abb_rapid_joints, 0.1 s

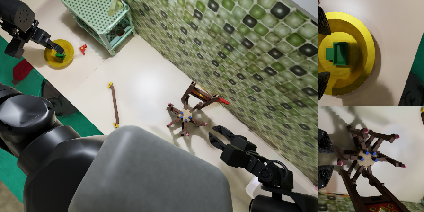R joints -6 -68 20 -146 -3 32 61, 301 -115 194, 10 56 -82, 92 26 29, 18. L joints 120 76 80 -77 -91 -46 17, 116 700 47, 1 1 -100, -31 95 0, 61. Camera 160 37 851, 11 10 -99, 67 -74 0
T_ROB_R: MoveAbsJ [-5.5,-68.1,20.3,-146.4,-2.9,32.1,60.7], vmax, fine, tool0;
T_ROB_R: g_MoveTo 18.0;
T_ROB_L: MoveAbsJ [120.4,76.1,80.3,-77.4,-90.9,-45.9,16.7], vmax, fine, tool0;
T_ROB_L: g_MoveTo 61.3;

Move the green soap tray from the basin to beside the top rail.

T_ROB_R: g_MoveTo 18.6;
T_ROB_L: MoveAbsJ [121.2,79.5,76.6,-74.2,-89.0,-42.4,16.6], vmax, fine, tool0;
T_ROB_L: g_MoveTo 62.2;
